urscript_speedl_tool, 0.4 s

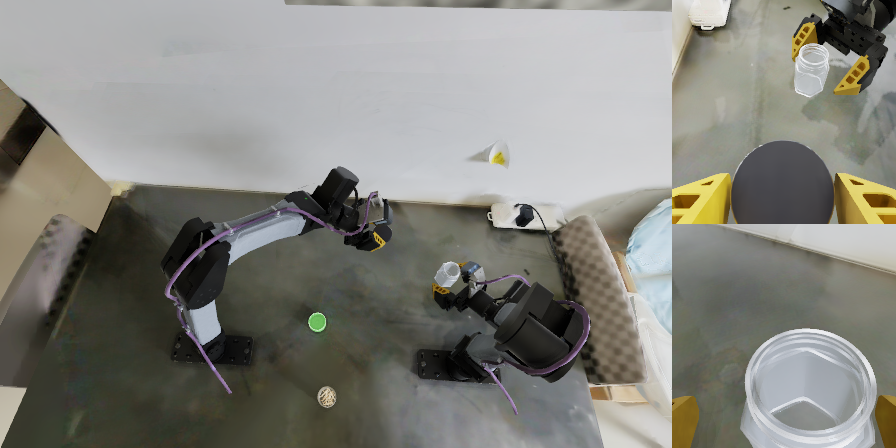R 310 886 317, -57 32 76, 80 2 60, 87. L 115 752 385, 83 56 -7, -7 -2 -100, 48. Camera 930, 0 88 48, 100 0 0

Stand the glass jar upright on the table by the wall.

speedl(in_tool([0.001, 0.001, -0.002, 0.00, 0.00, 0.00]), a=5) # right
rq_move(19) # right
speedl(in_tool([0.001, 0.000, 0.000, 0.00, 0.00, 0.00]), a=5) # left
rq_move(153) # left
